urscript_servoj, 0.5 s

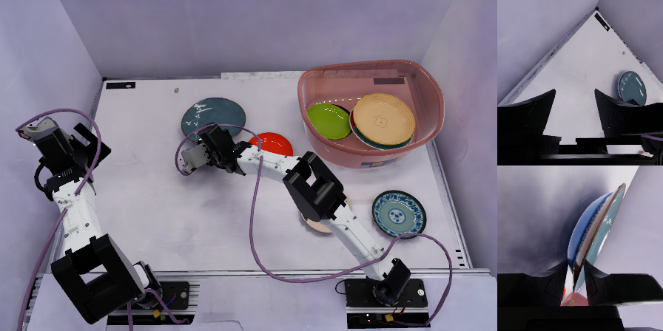R joints 50 147 116 -10 18 -75, 484 131 30, 70 34 -63, 56 29 78, 30. L joints 32 71 52 -15 7 -19, 328 467 183, 76 34 -55, 57 -75 32, 82. Camera -171 20 961, 51 2 -86, 0 -100 -3
servoj([0.8761, 2.5659, 2.0161, -0.1687, 0.3110, -1.3138]) # right
rq_move(162) # right
servoj([0.5524, 1.2340, 0.9071, -0.2654, 0.1153, -0.3351]) # left
rq_move(2) # left

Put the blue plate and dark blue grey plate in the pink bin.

servoj([0.8573, 2.3479, 1.9552, -0.2094, 0.5324, -1.2148]) # right
rq_move(255) # right
rq_move(0) # left
